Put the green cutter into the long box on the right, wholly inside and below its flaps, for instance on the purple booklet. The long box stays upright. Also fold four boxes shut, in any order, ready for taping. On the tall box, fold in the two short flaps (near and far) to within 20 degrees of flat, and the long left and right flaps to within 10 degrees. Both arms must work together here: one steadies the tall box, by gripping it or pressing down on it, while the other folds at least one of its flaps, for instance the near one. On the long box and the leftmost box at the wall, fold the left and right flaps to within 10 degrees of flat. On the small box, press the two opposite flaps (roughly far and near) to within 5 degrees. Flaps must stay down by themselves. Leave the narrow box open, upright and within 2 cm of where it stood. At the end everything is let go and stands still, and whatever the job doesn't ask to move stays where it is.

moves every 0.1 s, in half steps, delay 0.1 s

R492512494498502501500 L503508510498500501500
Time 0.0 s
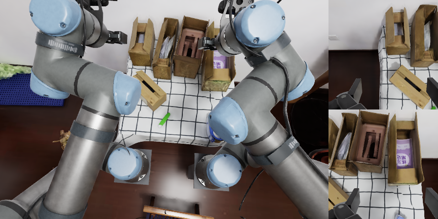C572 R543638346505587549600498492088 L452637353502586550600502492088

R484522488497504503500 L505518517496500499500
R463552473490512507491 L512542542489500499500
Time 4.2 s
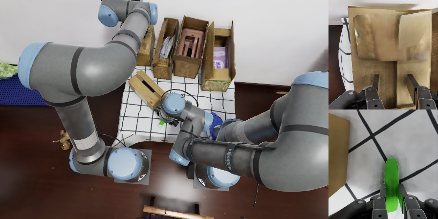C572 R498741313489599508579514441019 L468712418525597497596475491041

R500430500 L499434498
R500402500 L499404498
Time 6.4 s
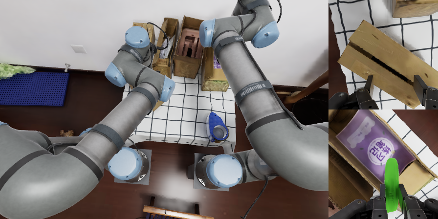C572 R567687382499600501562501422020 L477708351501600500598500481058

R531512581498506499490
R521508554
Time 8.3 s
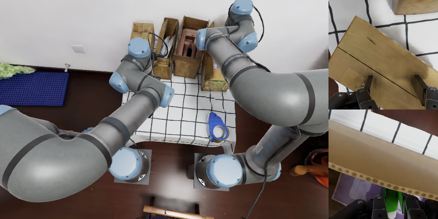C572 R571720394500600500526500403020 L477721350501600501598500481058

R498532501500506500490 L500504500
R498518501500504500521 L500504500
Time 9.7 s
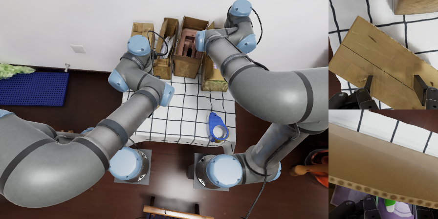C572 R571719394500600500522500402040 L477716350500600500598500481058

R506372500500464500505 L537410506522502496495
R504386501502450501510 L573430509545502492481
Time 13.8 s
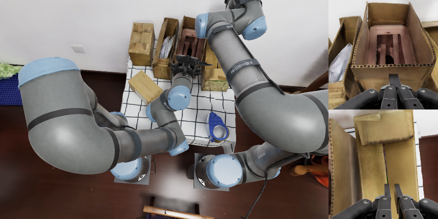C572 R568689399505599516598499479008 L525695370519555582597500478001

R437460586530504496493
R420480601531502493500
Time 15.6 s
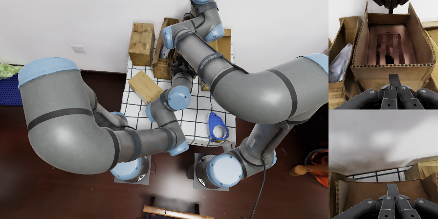C572 R538698422508593535597500477000 L525695370519555582597500478001

R494538477477500506500
R497530488488502503500
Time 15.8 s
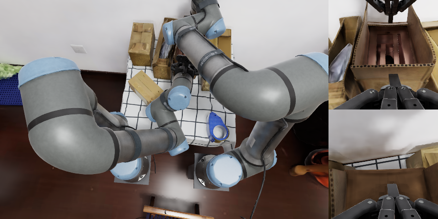C572 R538702420506596526597500477000 L525695370519555582597500478001

R499518496
R501512496
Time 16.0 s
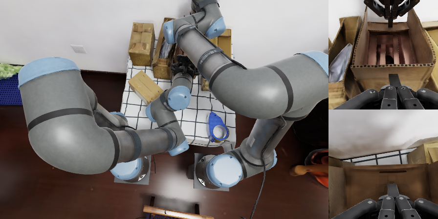C572 R538703419506597526597500476000 L525695370519555582597500478001

R501506498
R499504498
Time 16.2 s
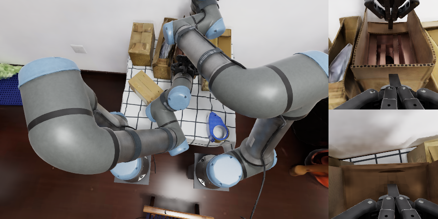C572 R538704419506597525597500476000 L525695370519555582597500478001

hold
hold
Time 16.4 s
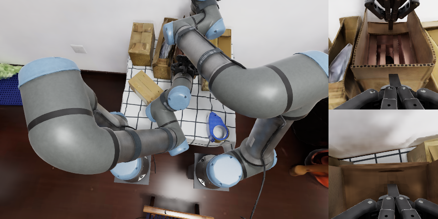C572 R538704419506597525597500476000 L525695370519555582597500478001

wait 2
R499488496498500501514
R498474492496500499500
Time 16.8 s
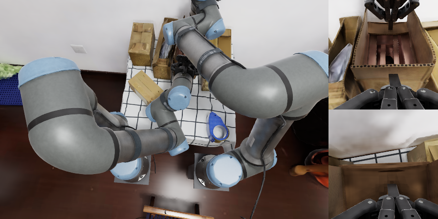C572 R538704419506597525597500476000 L525695370519555582597500478001

R495436481490500503513
R493406475487500504500
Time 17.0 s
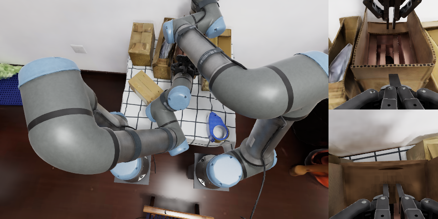C572 R537702418506597523597500476013 L525695370519555582597500478001

R494402472485500506506
R499418475487500504507
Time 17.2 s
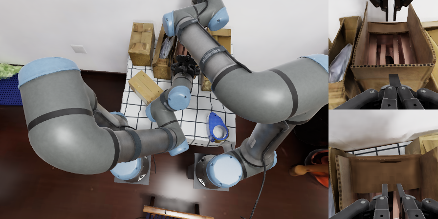C572 R536693415505598518597500476014 L525695370519555582597500478001

R512444468488500503510
R522460461487498504505
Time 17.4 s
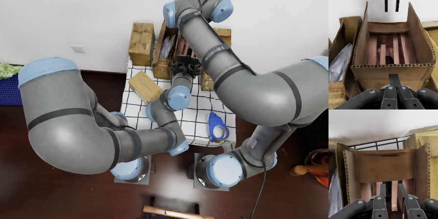C572 R536687413504599514597500476020 L525695370519555582597500478001

R542478443483498505508
R554486433479498506500
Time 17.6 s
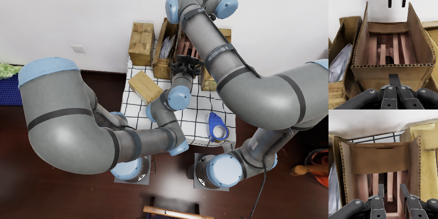C572 R540684407502600507597500477024 L525695370519555582597500478001

R549498439481500505506
R539506454485500504500
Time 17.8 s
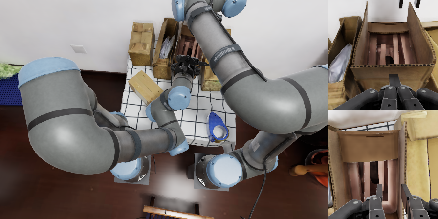C572 R544683402501600502597500477028 L525695370519555582597500478001

R522530473492500502500
R514548484
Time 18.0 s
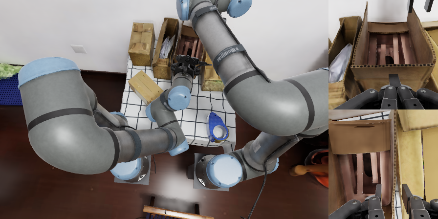C572 R547685399499600497597500477030 L525695370519555582597500478001

R505576495
R502592499
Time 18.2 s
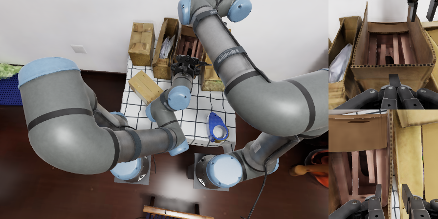C572 R548692397499600497597500477030 L525695370519555582597500478001

R502586501
R502568501
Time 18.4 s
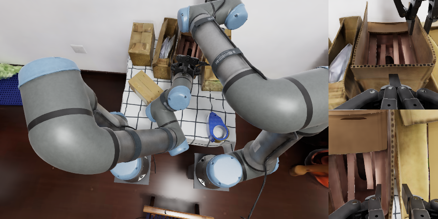C572 R548699397499600497597500477030 L525695370519555582597500478001

R502544499
R500534500
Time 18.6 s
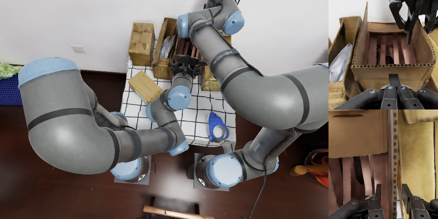C572 R548706397499600497597500477030 L525695370519555582597500478001

R500518500500500500470
R501510502500500500470
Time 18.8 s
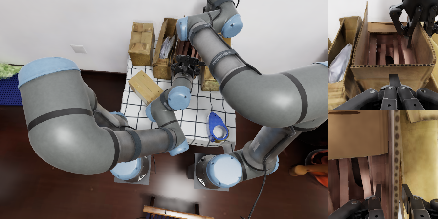C572 R548708397499600497597500477030 L525695370519555582597500478001

R500502500500500500471
R500500500500500500486
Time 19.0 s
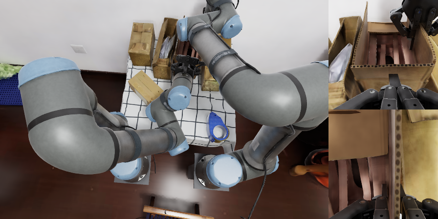C572 R548708397499600497597500477011 L525695370519555582597500478001

R501494498500500500493
R502494499500500500493
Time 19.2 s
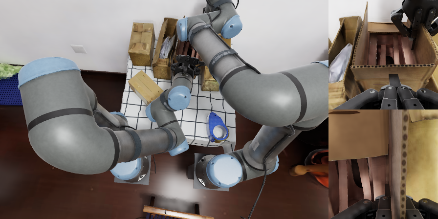C572 R548708397499600497597500477008 L525695370519555582597500478001

R502494499500500500493
R502496501
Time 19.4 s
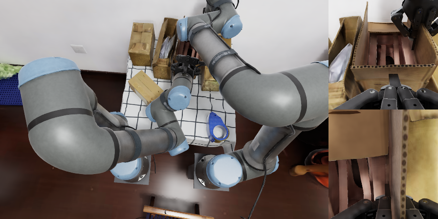C572 R548708397499600496597500477008 L525695370519555582597500478001

R501496502
R501496502
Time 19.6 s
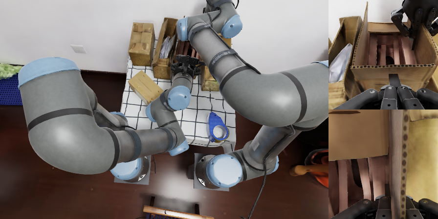C572 R548708397499600496597500477008 L525695370519555582597500478001

R501496502
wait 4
L502498514
L506498528
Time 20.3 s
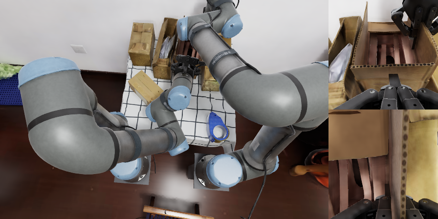C572 R548707397499600497597500477008 L525695370519555582597500478001

L511498547
L515500554
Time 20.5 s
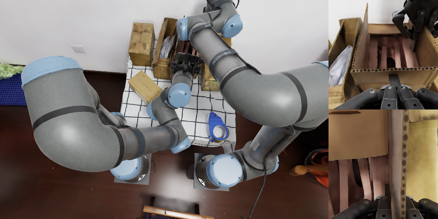C572 R548707397499600497597500477008 L526695373518555582597500478001

L514504558
L513508554
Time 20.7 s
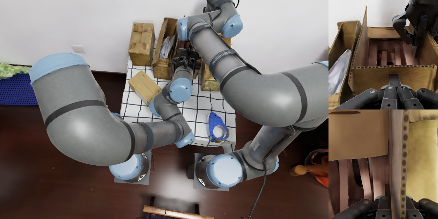C572 R548707397499600497597500477008 L527695379518555582597500478001

L511518549
L512528542
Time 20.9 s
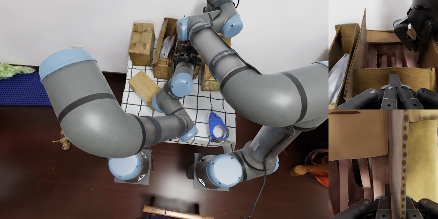C572 R548707397499600497597500477008 L528696384518555582597500478001

L508532529
L505532517
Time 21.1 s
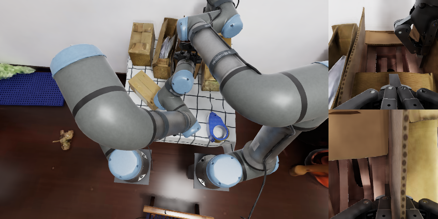C572 R548707397499600497597500477008 L529700388518555582597500478001

L502520508
L503514503
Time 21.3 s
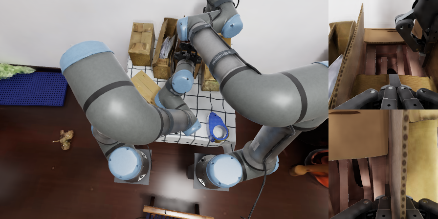C572 R548707397499600497597500477008 L529701389518555582597501478001

L502504501
L502504501
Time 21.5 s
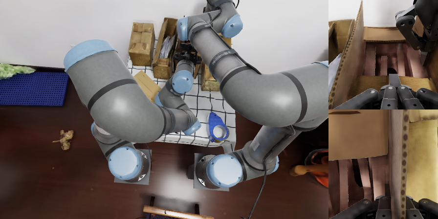C572 R548707397499600497597500477008 L529702389518555582597501478001

hold
hold
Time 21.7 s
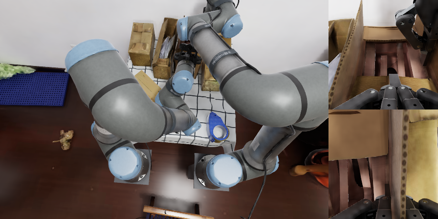C572 R548707397499600497597500477008 L529703389518555582597501478001

hold
hold
R500500500500500500521 L498490492
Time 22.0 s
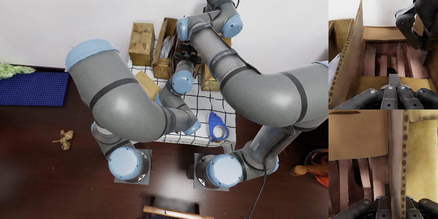C572 R548707397499600497597500477008 L529703389519555582597500478001

R499502502500500500521 L496480485
R499488502500500500521 L491462459
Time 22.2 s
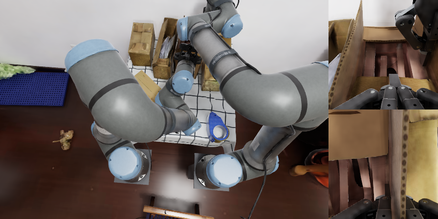C572 R548707397499600497597500477017 L529701388519555582597500478001

R498476501500500500511 L488452441
R499452498 L477446411
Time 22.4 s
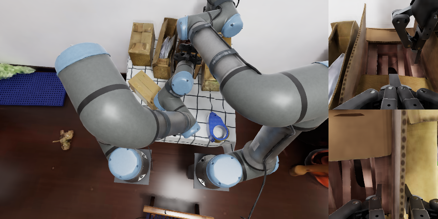C572 R548706398499600497597500477029 L528698385519555582597501478001

R499434498 L471452394
R496440501 L445454393494500500500
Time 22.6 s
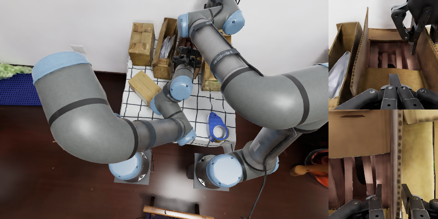C572 R548699397499600497597500477029 L525693374518555582597501478001

R492458502 L422456405486500502500
R472484510502502499506 L388458434476500504500
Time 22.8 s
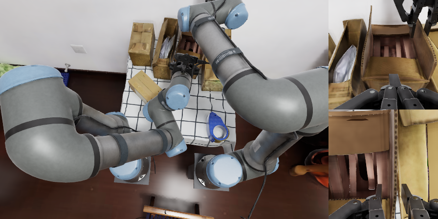C572 R548696398499600497597500477029 L521690367518557580597500478001

R457496516504502499506 L372464450472502506500
R443516520506500498507 L360466466469500507500
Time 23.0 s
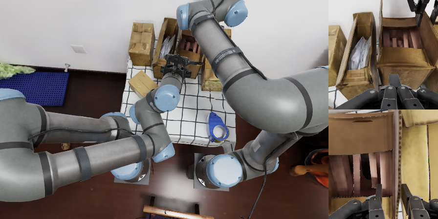C572 R544694399499600498597500476034 L507685360517565574597500477001

R441528520 L360466468469500507500
R444538516 L374468473471500506500
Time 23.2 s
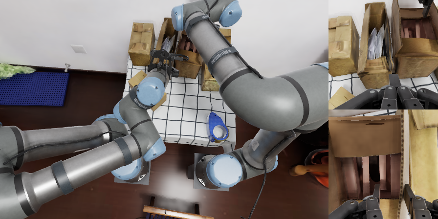C572 R539696401500600500597500477035 L494682357515573567597500477001

R451542511 L389472475474500505500
R467524507 L425482484483500505500
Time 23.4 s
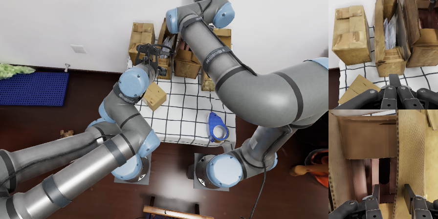C572 R534699402500600500597500477036 L484680354514579560597500477001

R478506504 L449488489488500503500
R483464505 L478496496
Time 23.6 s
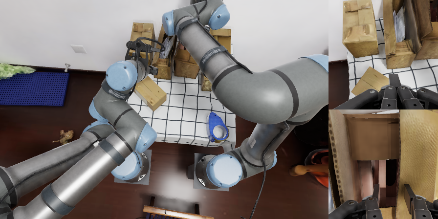C572 R532699403500600500597500477036 L479678353513581557597500477001

R476436504 L489498497
R474426505
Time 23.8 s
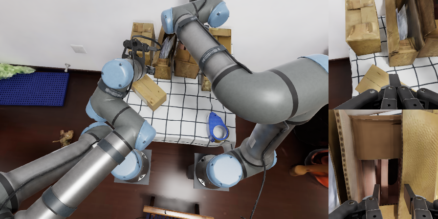C572 R531696403500600500597500477036 L477678353513582556597500477001

R474434505
R467460507
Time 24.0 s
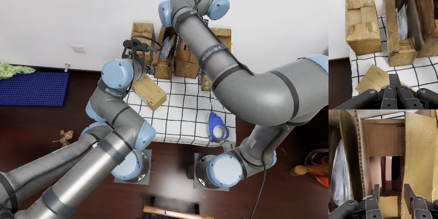C572 R529689404500600500597500477036 L477678353513582556597500477001

R457476510
R451500510
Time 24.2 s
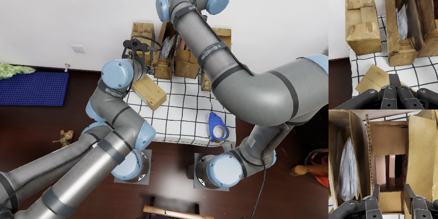C572 R524685405500600500597500477036 L477678353513582556597500477001

R453510511
R469532507
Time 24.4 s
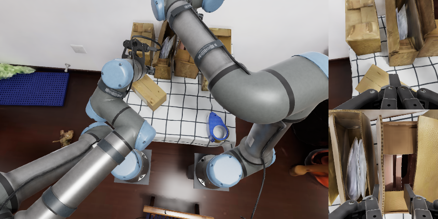C572 R521685405500600500597500477036 L477678353513582556597500477001

R483548505
R498554499
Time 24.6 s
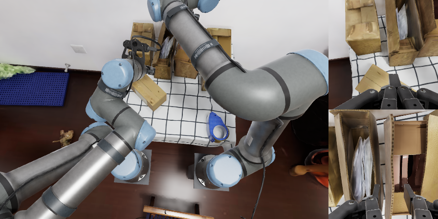C572 R518688406500600500597500477036 L477678353513582556597500477001

R503548497
R525532493
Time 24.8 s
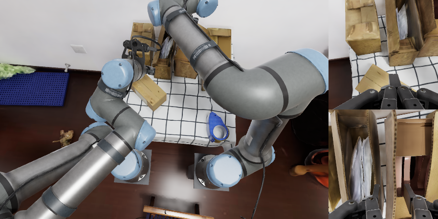C572 R518691406500600500597500477036 L477678353513582556597500477001

R543522490
R554522487
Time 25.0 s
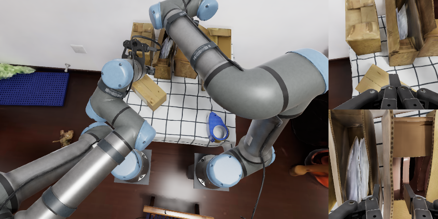C572 R521694405500600500597500477036 L477678353513582556597500477001

R556528484
R544540488499502498500
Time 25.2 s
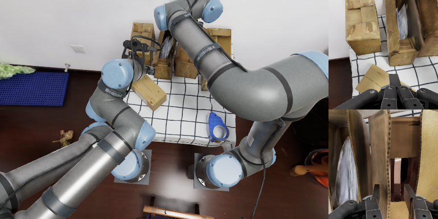C572 R526696404500600500597500477036 L477678353513582556597500477001

R533542491
R515536496499500496500
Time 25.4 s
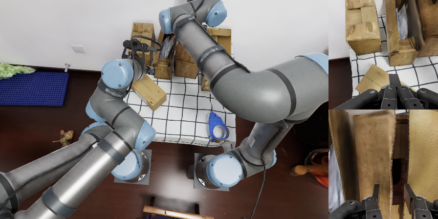C572 R530699403500600500597500476036 L477678353513582556597500477001

R510528497
R502518499
